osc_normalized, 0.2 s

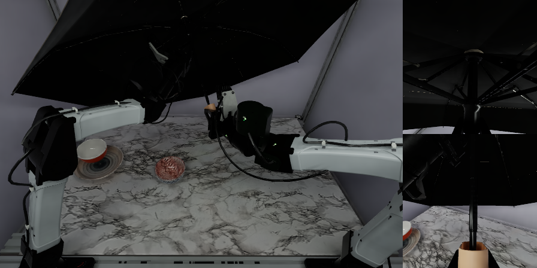R 335 -27 318, 87 49 -6, 49 -87 -7, 22. L 477 37 475, 68 -48 55, -67 -9 74, 16. Camera -173 5 657, 76 -1 -65, 0 -100 1

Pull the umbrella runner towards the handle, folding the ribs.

[0.129, 0.026, 0.244, 0.223, -0.232, -0.055, 0.62, 0.008, 0.002, 0.002, 0.011, 0.007, 0.000, 1.00]
